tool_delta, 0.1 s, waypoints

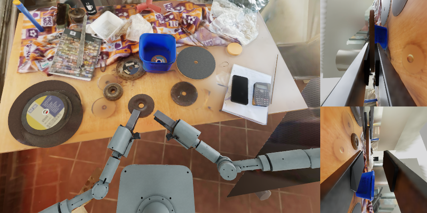R 5 608 176, -79 7 61, -1 -99 10, 32. L -88 623 191, 34 11 93, 1 99 -12, 6. Base. Head 0 70. Camera 754, 2 94 34, 100 -2 0

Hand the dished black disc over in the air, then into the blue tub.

R500500500500500500499 L500494505500500500494 E500499
